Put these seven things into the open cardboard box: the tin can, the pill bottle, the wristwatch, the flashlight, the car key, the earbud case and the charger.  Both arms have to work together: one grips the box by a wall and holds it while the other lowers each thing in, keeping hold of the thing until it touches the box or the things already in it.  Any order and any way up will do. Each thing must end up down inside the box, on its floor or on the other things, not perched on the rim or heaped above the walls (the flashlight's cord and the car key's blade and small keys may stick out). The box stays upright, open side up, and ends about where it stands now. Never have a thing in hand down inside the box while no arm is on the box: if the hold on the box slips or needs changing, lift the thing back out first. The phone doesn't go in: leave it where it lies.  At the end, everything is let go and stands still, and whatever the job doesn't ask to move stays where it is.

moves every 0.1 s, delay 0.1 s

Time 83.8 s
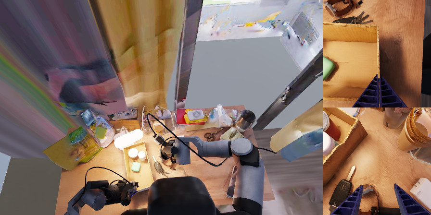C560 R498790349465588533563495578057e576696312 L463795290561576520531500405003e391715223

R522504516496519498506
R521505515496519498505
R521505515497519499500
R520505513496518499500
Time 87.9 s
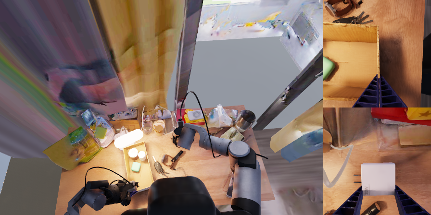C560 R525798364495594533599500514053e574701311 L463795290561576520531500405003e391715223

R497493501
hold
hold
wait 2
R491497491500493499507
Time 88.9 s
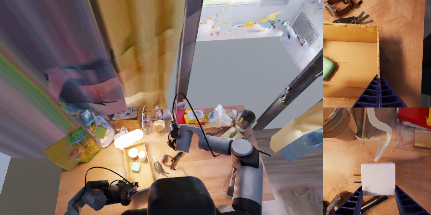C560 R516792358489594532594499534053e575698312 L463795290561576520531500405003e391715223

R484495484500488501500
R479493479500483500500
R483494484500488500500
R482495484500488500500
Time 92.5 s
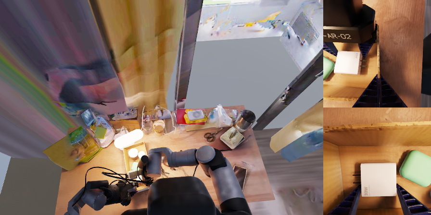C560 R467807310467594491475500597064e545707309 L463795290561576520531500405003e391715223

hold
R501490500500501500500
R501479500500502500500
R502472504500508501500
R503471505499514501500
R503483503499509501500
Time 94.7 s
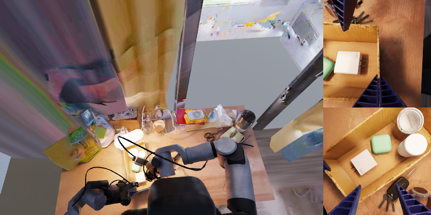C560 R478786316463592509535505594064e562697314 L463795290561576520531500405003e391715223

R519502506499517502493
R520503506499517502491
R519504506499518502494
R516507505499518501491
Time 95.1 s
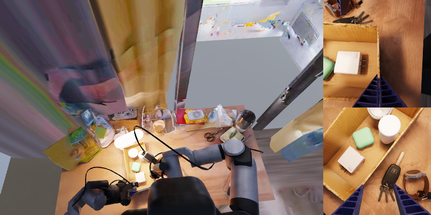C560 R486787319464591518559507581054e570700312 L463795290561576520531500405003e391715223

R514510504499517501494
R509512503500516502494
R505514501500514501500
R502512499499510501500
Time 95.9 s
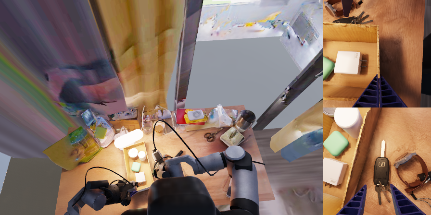C560 R492795321470590530584510554044e573710308 L463795290561576520531500405003e391715223

R499507499500505501500
R500507500500506500500
R499506499500504500500
R499503500
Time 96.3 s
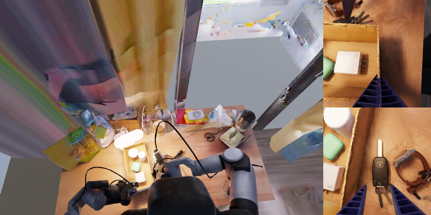C560 R491797321472590533587510547044e572712306 L463795290561576520531500405003e391715223

hold
hold
hold
R500509500499499500500
R501519501500498500500
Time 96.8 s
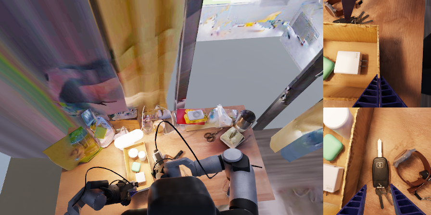C560 R491798321471590533588511547044e571713306 L463795290561576520531500405003e391715223

R503523501
R502522499
R501513499499500499460
R501504499499500499460
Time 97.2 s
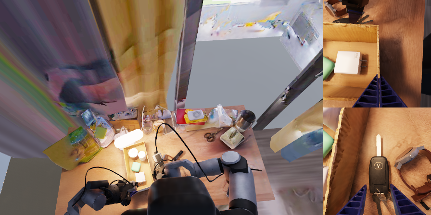C560 R491806321471590533587511548040e571717304 L463795290561576520531500405003e391715223

R500500500500500500465
R500500500500500500465
R500500500500500500465
R500490500
R500479500
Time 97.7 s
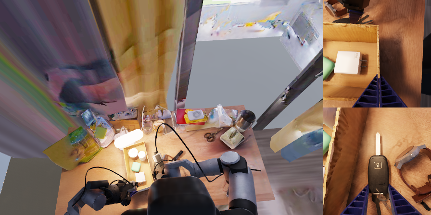C560 R492806321472590532587510548036e571716304 L463795290561576520531500405003e391715223

R499468502
R499465502
R498478502
R498492501
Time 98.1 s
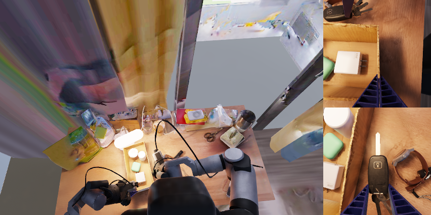C560 R492796321472590532587510548036e572712306 L463795290561576520531500405003e391715223

hold
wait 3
R499490503501498500506
R497481504501496499500
R492478504501495499500
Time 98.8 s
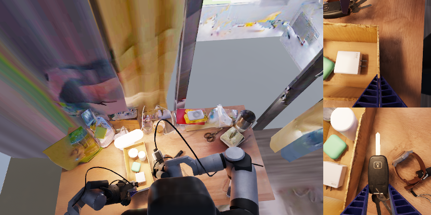C560 R492792321471590532586510550036e572710307 L463795290561576520531500405003e391715223

R489481503502495500500
R482486500502494500500
R476490496501493499500
R469493495501492499500
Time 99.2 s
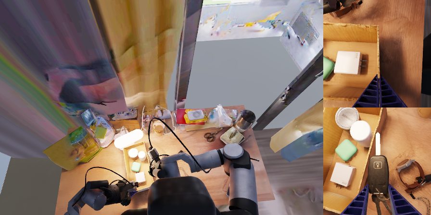C560 R486786321470590531582508557036e568706310 L463795290561576520531500405003e391715223

R465495495502491498500
R474497496501493499500
R475501500501493499500
R470505503502492498500
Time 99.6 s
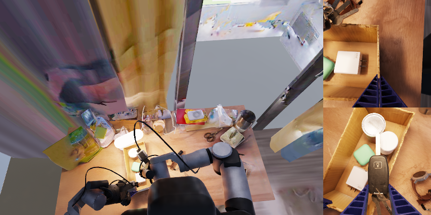C560 R474784320468590529575505566036e557706311 L463795290561576520531500405003e391715223

R470512504502493498500
R477520507502494498500
R487524506502495498500
R493525503501497498500
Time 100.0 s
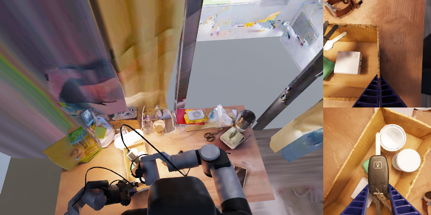C560 R463790322467590528567502574036e546707309 L463795290561576520531500405003e391715223

R498523501
R499519500
R500515500
R500512499
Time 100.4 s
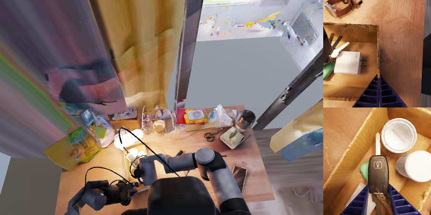C560 R462798322468591528566500575036e543711306 L463795290561576520531500405003e391715223

R500508500
R501507499
R501505499500499500514
R502504498500499499511
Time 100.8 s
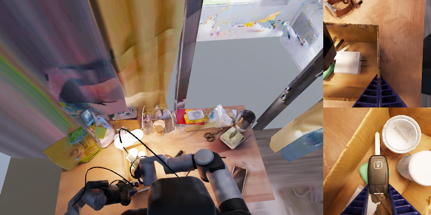C560 R462801323468591528566500575038e543712305 L463795290561576520531500405003e391715223

R501501499500500499506
hold
hold
hold
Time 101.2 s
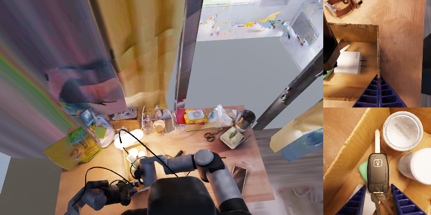C560 R462801322468591528566500575047e543712306 L463795290561576520531500405003e391715223

R501489500
R502478500500499501500
R509467502501496502500
R517463501501495501500e525475517
R511477501501496501500e515482511
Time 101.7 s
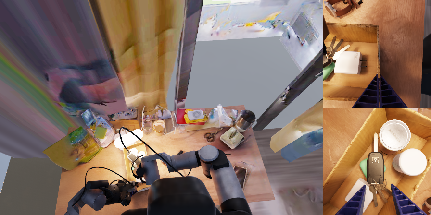C560 R465792322467591527564500577047e547708308 L463795290561576520531500405003e391715223

R502492500
hold
hold
hold
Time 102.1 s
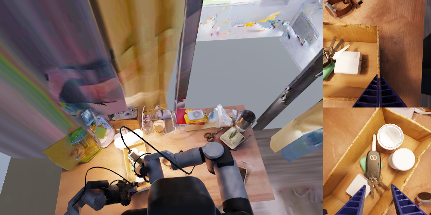C560 R467788322466590527562500579047e552704311 L463795290561576520531500405003e391715223

R511497504501498500500
R522493508501497501500
R530496511501496501505
R532500510500496501505
R534502510500496501500
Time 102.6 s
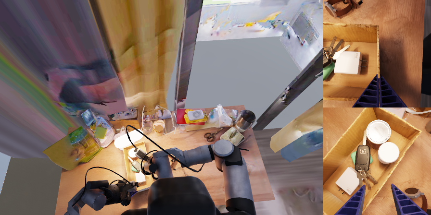C560 R476786326463589526558500582049e561701312 L463795290561576520531500405003e391715223

R519501505
R519504505500498501523
R525507508500496502523
R531509511500497500513
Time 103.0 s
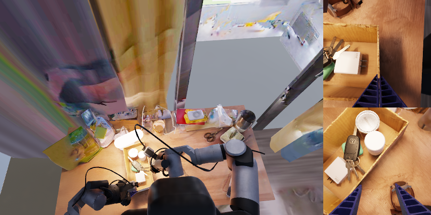C560 R486787329460588525553500585067e572700312 L463795290561576520531500405003e391715223

R522506506500497500500
R516505505500498501506
R514506504500499501506
R513505503
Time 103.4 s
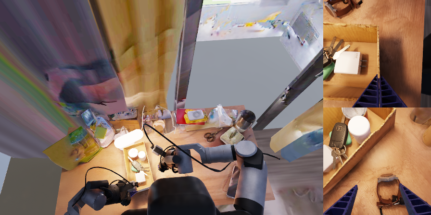C560 R495789332459588524550500587078e581698310 L463795290561576520531500405003e391715223

R510504502500498500500
R508503502
R508503503
R507503503
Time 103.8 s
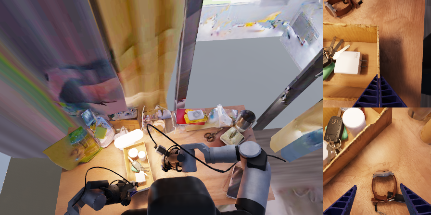C560 R499790333458588523548500588079e584697309 L463795290561576520531500405003e391715223

R507503502
R507503502500499500500
R505503501
R503502501
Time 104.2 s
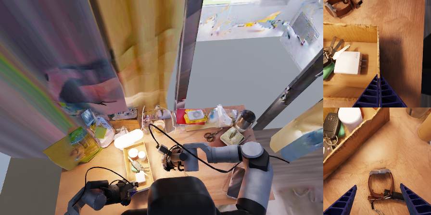C560 R501791334457587523547500588079e586697308 L463795290561576520531500405003e391715223

hold
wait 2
R501511500500496500500
R502522500500492500500
R502526499499496500500
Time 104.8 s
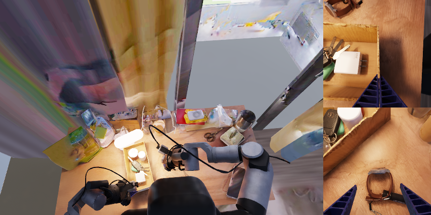C560 R502794334456587521543500590079e586698308 L463795290561576520531500405003e391715223

R501524500
R499523499
R500523499
R500513499500500500460
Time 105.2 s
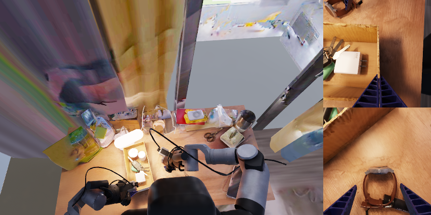C560 R502803334456587520542500591079e584703307 L463795290561576520531500405003e391715223

R500504499500500500460
R498500500500499500460
R499500500500500500460
R499500501501500500466
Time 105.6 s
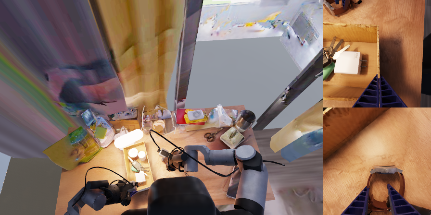C560 R502806334456587520541500591033e583704307 L463795290561576520531500405003e391715223

R499500500500500500470
R499500499500500500471
R499500499500500500472
R499500499500500500472
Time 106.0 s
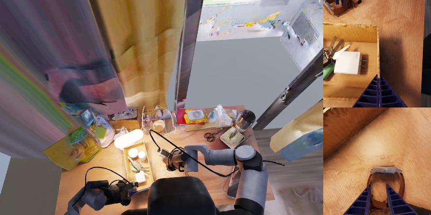C560 R502806334456587520542500591029e583704307 L463795290561576520531500405003e391715223

R499489499
R499478499
R497468501
R497465501
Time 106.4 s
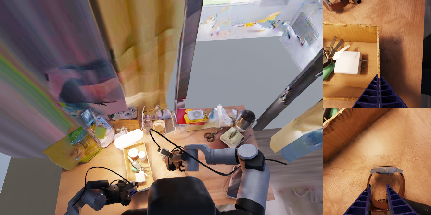C560 R503801334457588520542500591029e585701307 L463795290561576520531500405003e391715223

R497477501
R497491501
hold
hold
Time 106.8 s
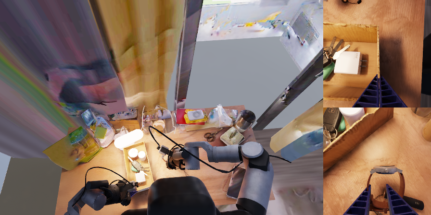C560 R502793334456588520542500591030e586697308 L463795290561576520531500405003e391715223

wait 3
R491494494500496500507
R483489488500492500500
R475485483500489501500
R474484481500489500500
R475485482500489500507
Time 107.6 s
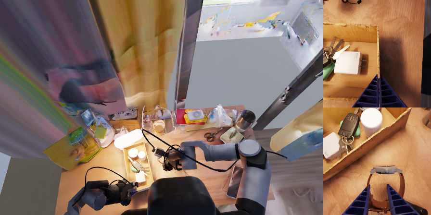C560 R495789329454587515531500595032e582695310 L463795290561576520531500405003e391715223

R473488482500489500500
R471491482500489500500
R470492482500488500500
R471497483501488500500
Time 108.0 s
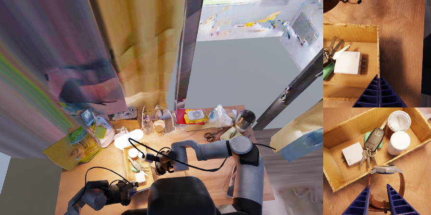C560 R484784322452588507515501599032e574693313 L463795290561576520531500405003e391715223

R469501482501489500500
R471503481500489500500
R475510481500488500500
R479518480500488500500
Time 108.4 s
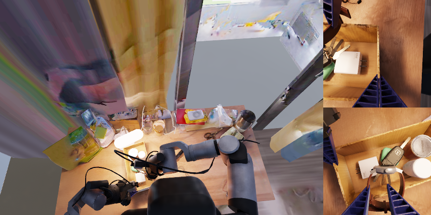C560 R471784314452587499497500600033e563694314 L463795290561576520531500405003e391715223

R486516484500492500500
R492517488500495500500
R493520489500494500500
R497522491499496499500
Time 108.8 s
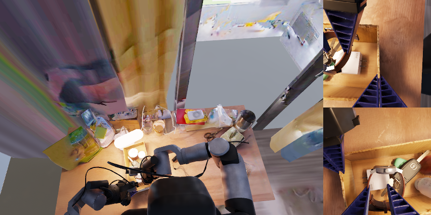C560 R465791308452587493485499599033e556698313 L463795290561576520531500405003e391715223

R499520496
R500517499
R500514499
R501510500
